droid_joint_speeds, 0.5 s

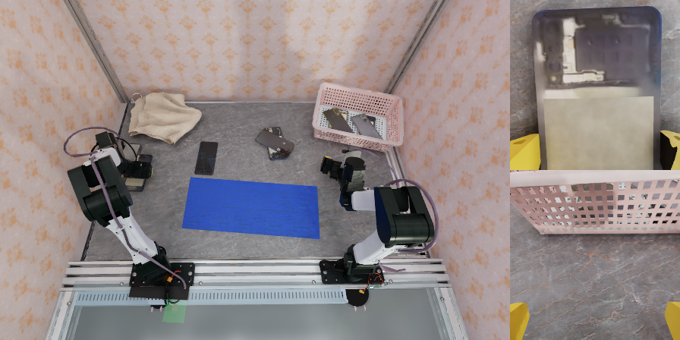R joints 1 90 24 39 7 10, 385 -318 61, 88 -11 -46, -17 -98 -10, 93. L joints 30 109 67 -30 11 29, 374 459 13, 35 -2 -94, -7 -100 0, 75. Camera -166 27 945, 50 -2 -86, -1 -100 2

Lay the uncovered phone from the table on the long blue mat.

[0.00, 0.00, 0.00, 0.00, 0.00, 0.00, 0.00, -0.19, -0.38, -0.16, -0.21, -0.06, -0.20, 0.39]
